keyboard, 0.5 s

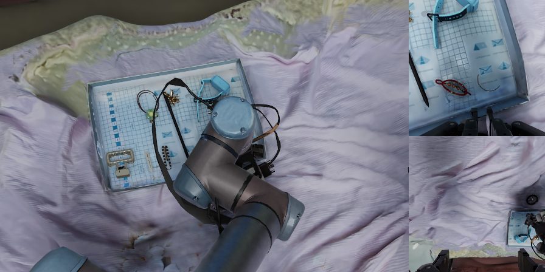R 366 940 333, -12 88 47, -98 -2 -21, 88. L 58 1321 468, 3 100 9, 100 -2 -3, 14. Camera 1396, 0 93 37, 100 0 0

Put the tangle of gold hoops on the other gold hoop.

L> a2 r5 s37 k2 q11
